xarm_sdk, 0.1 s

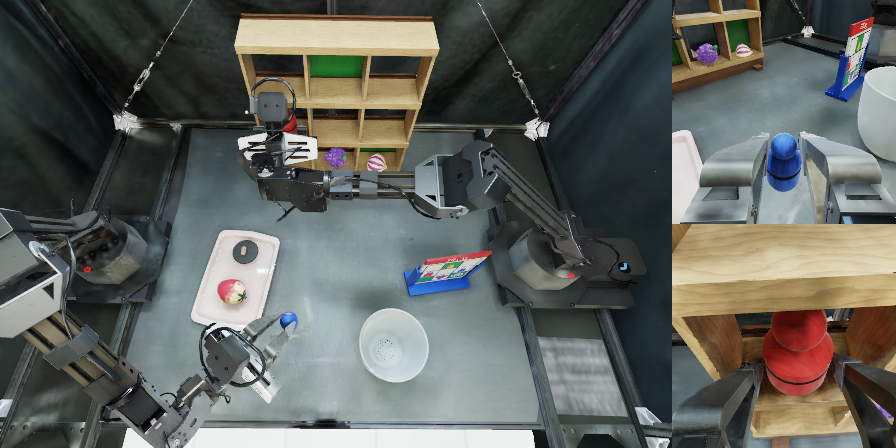R 249 99 181, 93 1 -37, 1 -100 0, 49. L -147 77 111, 72 -64 -25, -67 -75 0, 21. Camera -259 -7 723, 46 -1 -89, 1 -100 2
right.set_servo_cartesian([249.5, 99.0, 180.6, 179.8, -68.2, 1.0])
right.set_gripper_position(691)
left.set_servo_cartesian([-146.6, 77.1, 111.4, -179.4, -75.3, -42.3])
left.set_gripper_position(300)

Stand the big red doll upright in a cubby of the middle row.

right.set_servo_cartesian([251.1, 98.0, 178.9, 179.8, -68.2, 0.8])
right.set_gripper_position(167)
left.set_servo_cartesian([-146.5, 77.2, 111.2, -179.6, -75.4, -42.1])
left.set_gripper_position(0)
